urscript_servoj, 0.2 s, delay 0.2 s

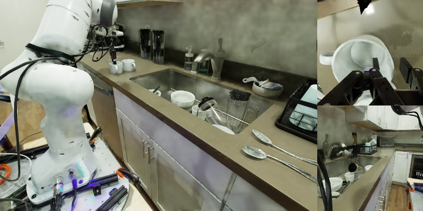R joints 33 39 28 -72 -21 100 79, 437 546 63, -4 -12 -99, 28 95 -13, 38. Camera -18 -491 345, 55 66 -50, 77 -64 0
servoj([0.5815, 0.6842, 0.4884, -1.2635, -0.3590, 1.7450, 1.3864])
rq_move(146)

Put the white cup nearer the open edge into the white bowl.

servoj([0.5615, 0.6822, 0.5081, -1.2796, -0.3643, 1.7632, 1.3740])
rq_move(147)
